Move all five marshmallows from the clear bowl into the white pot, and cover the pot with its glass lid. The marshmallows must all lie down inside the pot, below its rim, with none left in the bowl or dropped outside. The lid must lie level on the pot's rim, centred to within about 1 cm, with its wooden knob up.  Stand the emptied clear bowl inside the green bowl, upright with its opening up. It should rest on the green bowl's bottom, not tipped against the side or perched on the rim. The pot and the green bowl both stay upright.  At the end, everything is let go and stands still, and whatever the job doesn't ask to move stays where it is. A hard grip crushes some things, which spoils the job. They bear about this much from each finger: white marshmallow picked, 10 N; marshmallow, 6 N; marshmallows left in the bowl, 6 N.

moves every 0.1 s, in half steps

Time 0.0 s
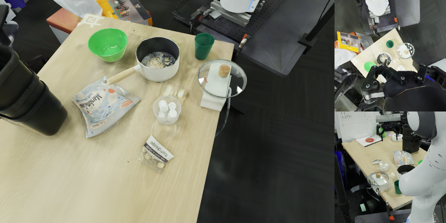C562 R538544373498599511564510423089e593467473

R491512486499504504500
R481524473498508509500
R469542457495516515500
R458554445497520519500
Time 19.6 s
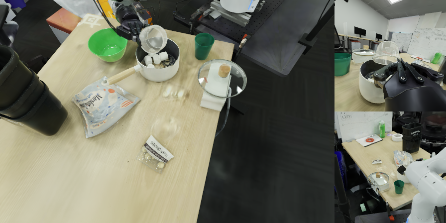C562 R477610377539499408410477462006e509514481

R516490506521478555495
R520490507522478557495
R523488510522478557495
R524488513522480557495
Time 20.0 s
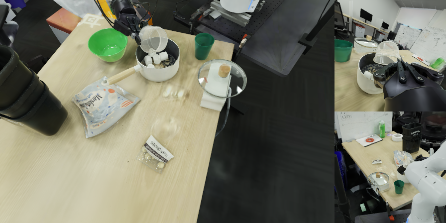C562 R477608376543517411421459454006e513504477

R524488515521480558495
R522486517521482558495
R521486518520482557495
R520484520518482558495
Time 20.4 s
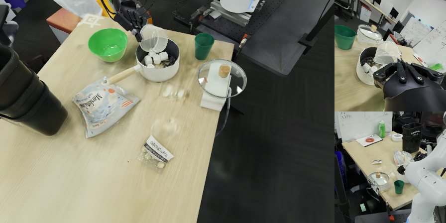C562 R478606376540535416437444446006e521494473

R519482521517482557495
R516480522515482558495
R513476519515484558495
R511474518513486559495
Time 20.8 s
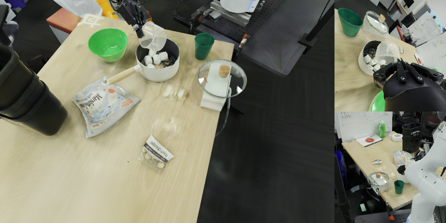C562 R479604378534551421458433439006e530484469

R507470517511486557495
R505470515508486558495
R501470517508486558495
R500470516507486559495
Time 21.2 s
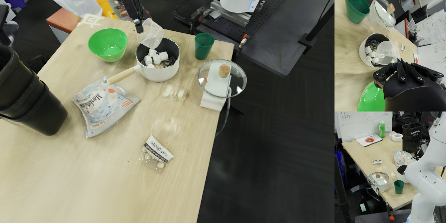C562 R478601380522562425481427434006e541477465

R496470517505486558495
R496470517505486558495
R490472518503484558495
R488472516503484558495
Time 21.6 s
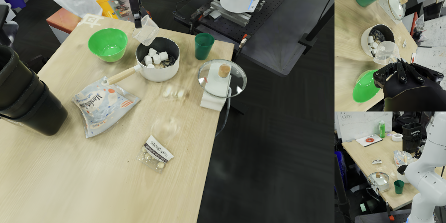C562 R476598382508567426505426433006e550473462

R483474517501482557495
R480476514501480557495
R474478515501478557495
R471480512500478555495
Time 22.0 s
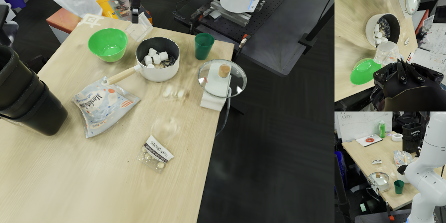C562 R473596385495568427530431434006e555471460

R465484510500476555495
R462488510500474555495
R455492512498472554495
R450496512498472554495
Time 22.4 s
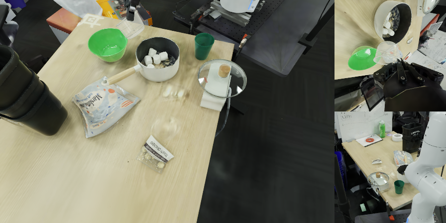C562 R469596388486566426554443438006e556470460

R444504512499470552495
R440512509501468551495
R434518503502466549495
R428520501503464548495
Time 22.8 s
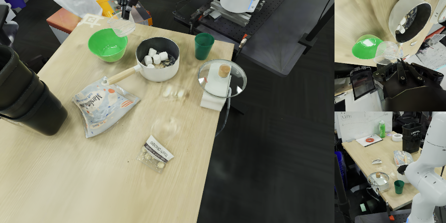C562 R464598392481564426574460447006e552472462

R428526498506464545495
R430528498507466541495
R443524493507470532495
R451524492509472529495
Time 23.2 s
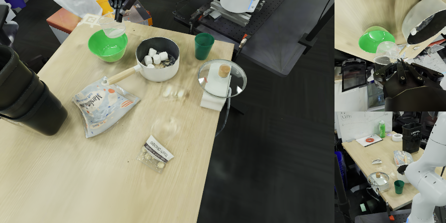C562 R457601393480564426586476456006e544475465

R458524490512474526495
R464522490512476523495
R466518487510478522495
R471512488507482517495
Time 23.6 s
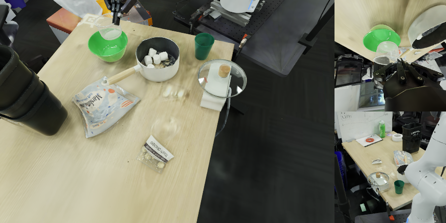C562 R455604394480566427592486462006e540477466

R472514489510482516495
R474516491511480518495
R475518489514480520495
R476516487512482516495
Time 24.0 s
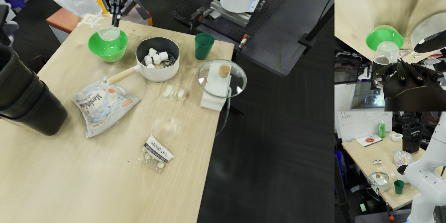C562 R454607394480568430594494467006e539478465

R479510487508486512495
R479506487503488508495
R479504490502490507495
R479502490500492506495
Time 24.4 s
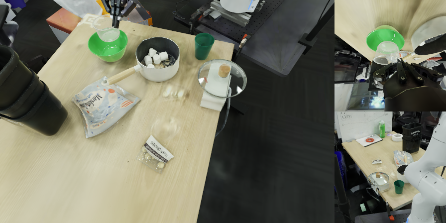C562 R454607394480570431595497469006e538478465

R479502490500492506495
R482502490500494506495
R489502491
R494502495
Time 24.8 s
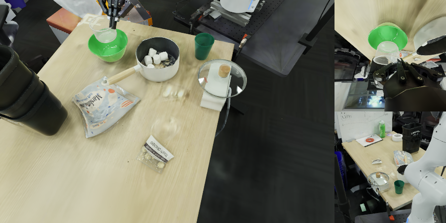C562 R451608393480569431596499472006e537479465

hold
hold
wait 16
R504500501
R504502501
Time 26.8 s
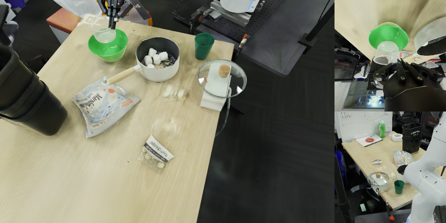C562 R451608393480569431596500472005e536480465

R503500500
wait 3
R500516497
R500532497
R498562496
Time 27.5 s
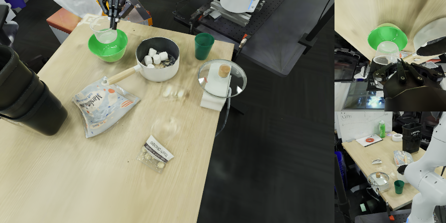C562 R452609393480570431596500472005e536480465

R495588493502500501495
R492578493
R485576493
R477570493
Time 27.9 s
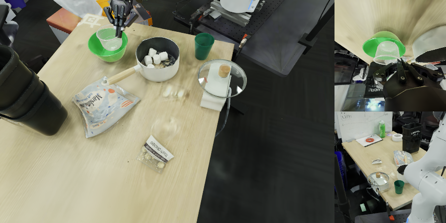C562 R454618393481571432596500473005e530484465

R474562493
R474556493
R477548493
R477544493
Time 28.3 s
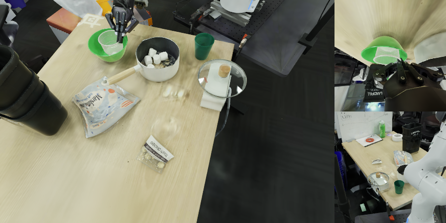C562 R454624393481571432596499473005e526488466

R478534492
R480526493
R480520493
R481516494
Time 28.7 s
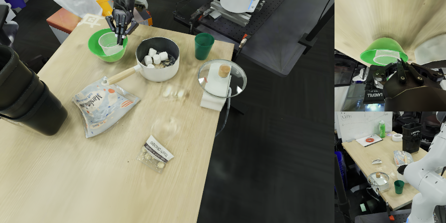C562 R453626393481570432596499473005e524489466

R480516496500502503514
R481516497500502503512
R485516495499500502511
R490514496
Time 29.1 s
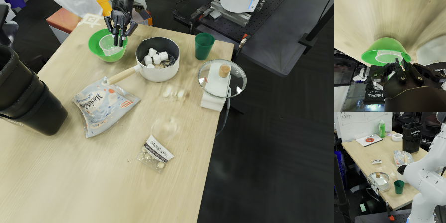C562 R452627392480570432596500472018e523491466

R494508498
R497504500
hold
R502494501
